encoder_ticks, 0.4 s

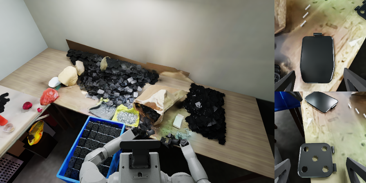R joints 15 -40 4 92 -11 -8 52, 458 -306 20, 40 70 -59, 85 -52 -4, 84. L joints 30 22 -63 -82 16 31 25, 535 -136 21, 23 -67 -70, -96 -29 -4, 72. Camera -64 31 1389, 65 -4 -76, -2 -100 3
2213,1591,2097,3095,1921,1959,2644,84,2389,2297,1333,1115,2235,2396,2335,72

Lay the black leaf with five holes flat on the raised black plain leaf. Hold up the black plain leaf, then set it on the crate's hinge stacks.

2206,1598,2106,3072,1925,1974,2647,84,2382,2292,1332,1132,2235,2381,2331,72
